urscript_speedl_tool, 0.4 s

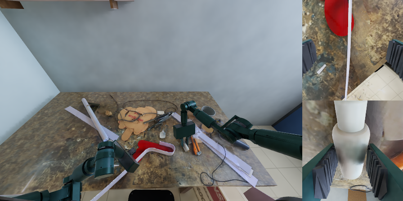R 251 745 358, 11 91 -41, 96 1 28, 32. L -112 641 213, 16 97 18, 73 1 -68, 80. Base. Camera 775, 0 66 75, 100 0 0

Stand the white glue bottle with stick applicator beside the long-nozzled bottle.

speedl(in_tool([-0.008, -0.001, -0.014, -0.01, 0.00, 0.00]), a=5) # right
rq_move(172) # right
speedl(in_tool([0.000, 0.000, 0.000, 0.00, 0.00, 0.00]), a=5) # left
rq_move(0) # left
set_base([0.000, 0.000, 0.000])
